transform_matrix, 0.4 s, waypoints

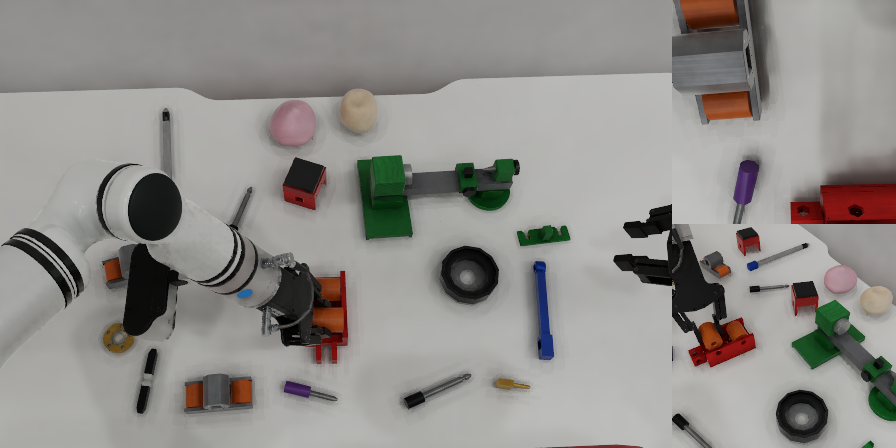R 359 -272 190, 30 59 -75, 89 -46 0, 33. L 346 44 53, 0 -44 -90, 100 -4 2, 28. Camera 95 37 796, 45 -2 -90, -5 -100 0
right matrix: 0.342 0.889 0.304 0.359 0.663 -0.458 0.592 -0.272 0.665 -0.001 -0.747 0.190; gripper: 0.033
left matrix: 0.041 0.999 -0.003 0.346 0.900 -0.038 -0.435 0.044 -0.435 0.015 -0.900 0.053; gripper: 0.028

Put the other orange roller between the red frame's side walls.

right gripper: 0.032
left matrix: 0.022 1.000 -0.004 0.347 0.870 -0.021 -0.492 0.046 -0.492 0.007 -0.871 0.046; gripper: 0.000
